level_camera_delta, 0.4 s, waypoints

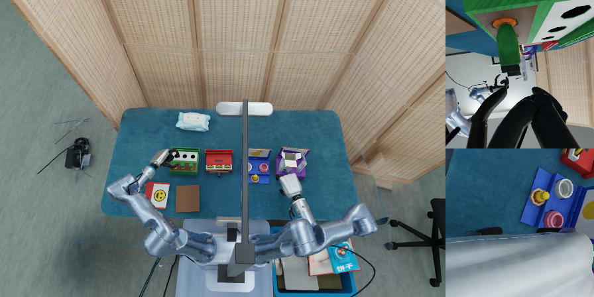R 280 1200 433, -41 88 25, -29 -38 88, 43, tips -10 93 120, -25 127 143, -25 80 84, -39 82 69, -57 80 62. L -230 1230 578, 97 26 -2, 5 -13 99, 34, tips 28 92 117, 56 119 141, 46 80 85, 53 84 62, 67 80 48. Camera 1366, 0 88 47, 100 0 0

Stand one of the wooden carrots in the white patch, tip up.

R510495496498504504497i500500500r500500500 L459508494492482482506t500500500i500499500
